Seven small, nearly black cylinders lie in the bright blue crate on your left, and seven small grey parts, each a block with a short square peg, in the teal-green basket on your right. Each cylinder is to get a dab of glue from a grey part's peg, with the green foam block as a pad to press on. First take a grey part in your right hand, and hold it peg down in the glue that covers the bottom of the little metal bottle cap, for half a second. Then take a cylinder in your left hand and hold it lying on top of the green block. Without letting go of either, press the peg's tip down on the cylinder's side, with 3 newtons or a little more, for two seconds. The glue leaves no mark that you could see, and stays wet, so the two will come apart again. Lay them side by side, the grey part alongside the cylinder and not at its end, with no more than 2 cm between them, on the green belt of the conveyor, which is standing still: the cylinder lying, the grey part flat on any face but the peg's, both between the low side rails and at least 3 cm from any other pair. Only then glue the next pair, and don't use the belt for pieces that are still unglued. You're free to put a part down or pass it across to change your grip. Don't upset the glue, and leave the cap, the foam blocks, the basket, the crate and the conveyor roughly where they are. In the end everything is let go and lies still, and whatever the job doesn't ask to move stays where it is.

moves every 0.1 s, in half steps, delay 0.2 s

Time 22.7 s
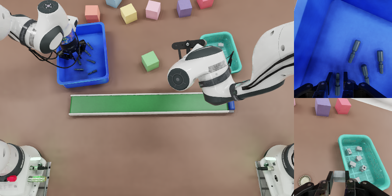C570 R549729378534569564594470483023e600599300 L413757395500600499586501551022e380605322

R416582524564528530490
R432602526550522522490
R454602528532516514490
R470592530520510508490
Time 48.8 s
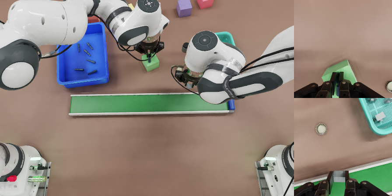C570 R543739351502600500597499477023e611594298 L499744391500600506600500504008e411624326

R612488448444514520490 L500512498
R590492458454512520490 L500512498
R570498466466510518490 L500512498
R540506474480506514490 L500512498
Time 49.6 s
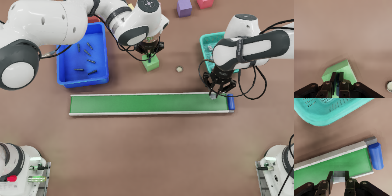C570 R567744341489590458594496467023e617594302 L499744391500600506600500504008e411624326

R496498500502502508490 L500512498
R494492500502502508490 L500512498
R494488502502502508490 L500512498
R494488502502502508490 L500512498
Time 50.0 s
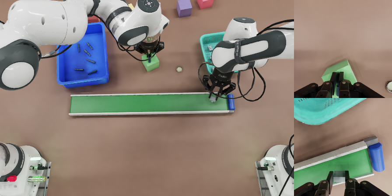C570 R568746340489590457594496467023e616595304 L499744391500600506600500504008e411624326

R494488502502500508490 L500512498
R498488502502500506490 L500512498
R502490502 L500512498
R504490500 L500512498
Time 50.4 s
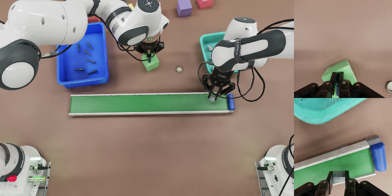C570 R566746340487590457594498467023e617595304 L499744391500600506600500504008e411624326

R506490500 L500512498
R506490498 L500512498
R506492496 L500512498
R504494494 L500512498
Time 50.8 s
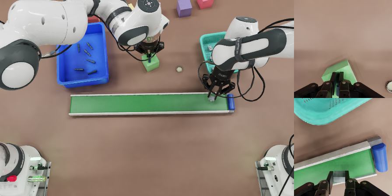C570 R566745341486590458594499467023e617595304 L499744391500600506600500504008e411624326

R502498494 L500512498
R500500496 L500512498
L500512498
L500512498
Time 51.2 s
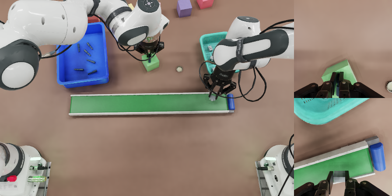C570 R567744341486590459594499467023e617594303 L499744391500600506600500504008e411624326

L500512498
L500512498
L500512498
L500512498
R498504500 L500512498
R498508500 L500512498
R498518500 L500512498
R498526498 L500512498
R496532498 L500512498
R496538500 L500512498
R494538504 L500512498
R494536504 L500512498
R494532506 L500512498
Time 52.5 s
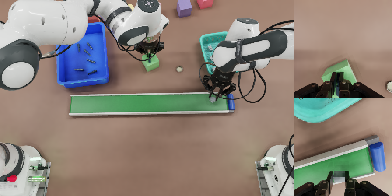C570 R567746340486590458594499467023e617595304 L499744391500600506600500504008e411624326

R494526506 L500512498
R494522506502500502517 L500512498
R494520508502500502517 L500512498
R494518508502500502517 L500512498
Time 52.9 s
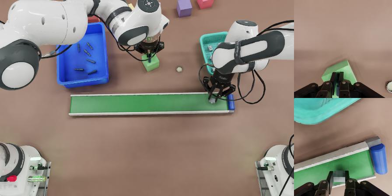C570 R568748339486590458594499467023e616595306 L499744391500600506600500504008e411624326

R494518506502498502510 L500512498
R494518506 L500512498
R494516504 L500512498
R494512502 L500512498
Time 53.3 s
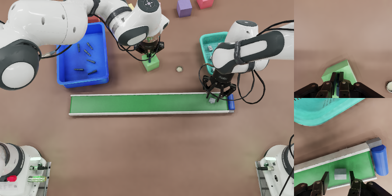C570 R567749340486590459594499467039e616596306 L499744391500600506600500504008e411624326

R496506502 L500512498
R494500504 L500512498
R494496504 L500512496
R496496504 L500512496
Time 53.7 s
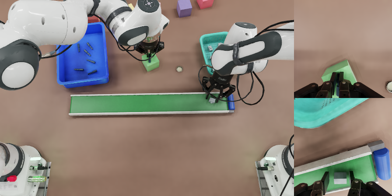C570 R567751340486590458594500467039e616597308 L499744391500600506600500504008e411624326

R498496500 L500512498
R500494498 L498512498
R500484498 L500512496
R502474498 L500512496
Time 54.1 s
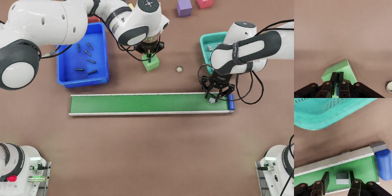C570 R566751341486590459594500467039e616597308 L499744391500600506600500504008e411624326

R504454500498498498500 L500512496
R506434500498494498500 L498512498
R514420516500472498500 L498512498
R524416532502450500500 L498512496
R538434556502420498500 L498512496
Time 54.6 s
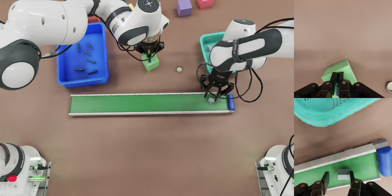C570 R565746341486589456596501471039e616596307 L499744391500600506600500504008e411624326

R546454576502398498500 L498512496
R550476590500386498493 L498512496
R546496596496380498493 L498512496
R540508598494378496494 L498512496
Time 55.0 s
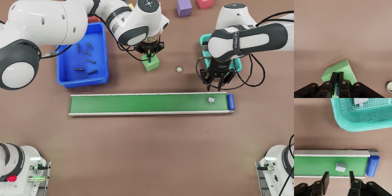C570 R568736350505590457598503517039e616596307 L499744391500600506600500504008e411624326

R536514598492376494500 L498512496
R536512600494376492500 L498512496
R536506602496376490500 L498512496
R536500602498376490500 L498500496
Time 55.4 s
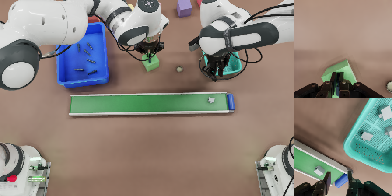C570 R572737361527589464574505567033e613600313 L499744391500600506600500504008e411624326

R538494602498376490500 L498488498
R538490602500376490500 L498470498
R536492604500376492500 L498454498
R536494600502376492500 L498442494498500502492
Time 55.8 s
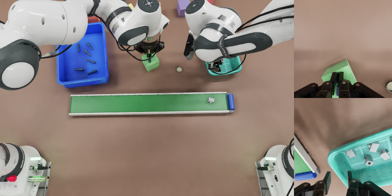C570 R576738377546588490510506599033e610603317 L499744392500600506600499504008e411624326

R540494594502376490500 L498434488496498502492
R546488592504374490500 L516436462496486500492
R552480588506374490500 L534440436494474498492
R554480584506378492500 L568454398492454494492
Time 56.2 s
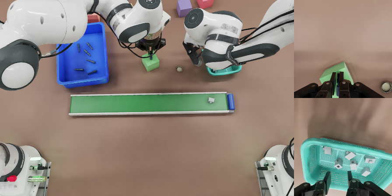C570 R577741393544587520448507585033e612603317 L501739394501600508600498505008e412624325

R552482576506380492500 L594468370492440492492
R546500558506398492500 L615476354492430488492
R540520544504416492500 L623482352494424488492
R528536522504444494500 L627488360498422486492
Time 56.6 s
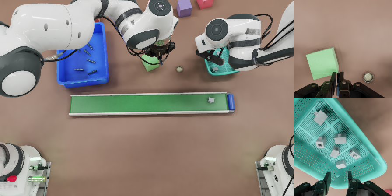C570 R581741406528586543411506546033e617601317 L513737382504600508597495526008e415623320

R516550508502466496500 L630492368500420484492
R506550500500482496500 L634498374500420484492
R500544500502492500500 L636502378502420484492
R500530506 L632504386502424486492
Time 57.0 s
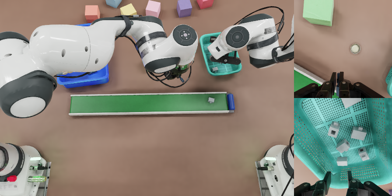C570 R585746409516585550402509518033e620603320 L532736360507599512579488560008e425625310

R500518508 L626504392502426488492
R502506508 L606510410502436492492
R502500508 L588514430500446494492
R504498506 L560520458498462496492
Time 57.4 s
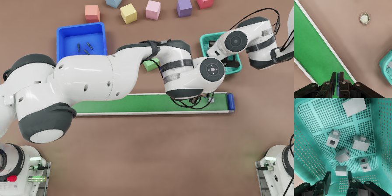C570 R585751409516585550402509515033e620606323 L552738340509598519551479584008e436633299

R504498506 L538524480496472498492
R504498506 L516516498494482500492
R504498504 L504502506494488500492e510524492
R504498504 L496490504494490502492e504506492
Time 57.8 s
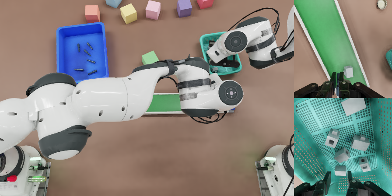C570 R584751409515585551402509515033e620606324 L563743332508597524534475590008e443644292

L494482500494492502492
L494482492492494502492
L492484492492496502492
L492488496492496502492
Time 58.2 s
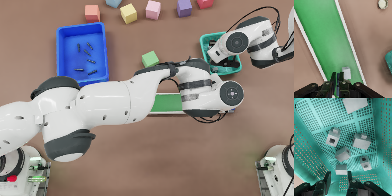C570 R585751410515585551401508515033e620606324 L563744333508597524532475591008e445647292

L492490498
L492494498
L494496500
L496496500
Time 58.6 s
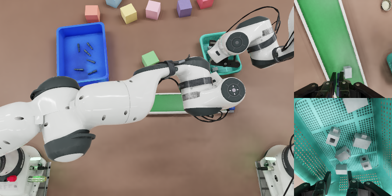C570 R585751410515585551401508515033e620606324 L563743333507597521530478593008e445647291

L496496500
L496496500
L496496500
L496498500
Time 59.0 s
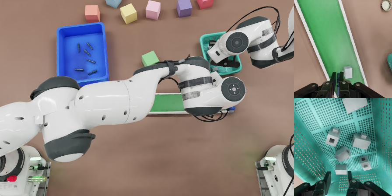C570 R585751410515585551401508515033e620606324 L563743333507598521530478593008e445647291

L496500500
L496502500
L496502500
L496502500
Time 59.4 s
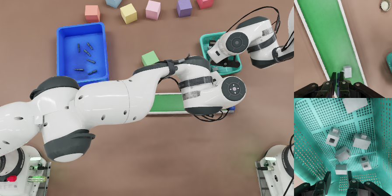C570 R585751410515584551401508515033e620606324 L563742333507598521531478593008e444647291

hold
hold
hold
hold
hold
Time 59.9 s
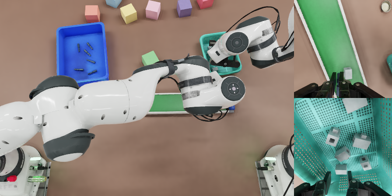C570 R585751410515584551401508515033e620606324 L562742333506598521530478593008e444646292

hold
L504502498
R500500500 L500504500500498498492
R500502500 L496506502502494498492
R498504504 L490512504502490498492
R496508506 L484518506502484496492
R496514506500498498500 L486522508502484496492e502488478
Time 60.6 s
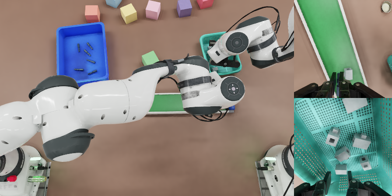C570 R585751410515584551401508515033e620606324 L561743333506598521530478593008e444646291

R496520508 L488526508504486496492e504494474
R498526506 L492524508506490498492
R500530506 L500522502506496498492
R500528504 L504518498504496498492
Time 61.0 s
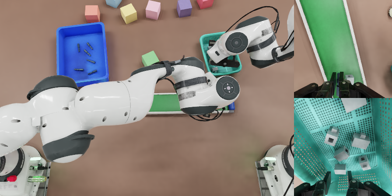C570 R584752410515584552401508514033e619606324 L559747334506598520524479595008e444645290

R500524504 L506516500504496498492e510514472
R500520504 L508514502506498498492e510514470
R500516502 L510514502508500498492
R502512502 L514512498508502498492
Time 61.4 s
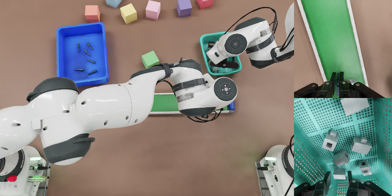C570 R584754410514585551401508514033e619608326 L558749334505598519523480595008e444645289

R502510504 L514514498506502498492
R502508504 L514512502506502498514
R502508504 L514512504506500498506e510520480
R500508504 L514510502504500496506e510520480
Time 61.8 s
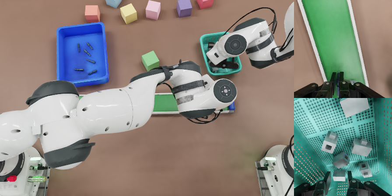C570 R584755410514585551401508514033e619608326 L557749333505598520523479595008e445645287

R500508502 L514510500506502498500
R498506502 L512508498
R498504502 L510504498
L508500504
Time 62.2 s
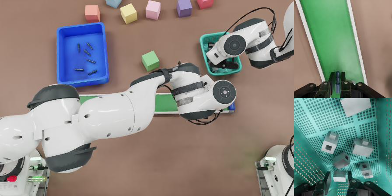C570 R585755410515584552401509514033e619609327 L558750333506597522522477595013e445646285

L506498506
L502498506
hold
hold
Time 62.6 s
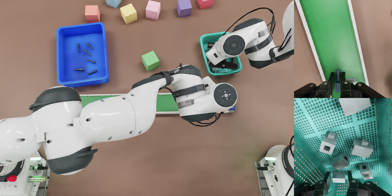C570 R584756411515584552401509514033e619609327 L559750334507597523523476594013e446647284

L496496500
L496492500
L494482498
L492472498
L484450498
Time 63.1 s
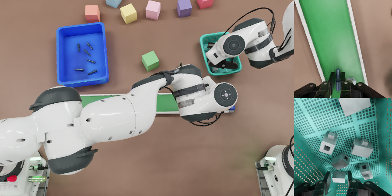C570 R584756411515584552401509514033e619609327 L560750334507597523523475594013e446647284

L476430500e484444480
L446416506496498504500e470412474
L418412512494498506500
L374434518492496506500
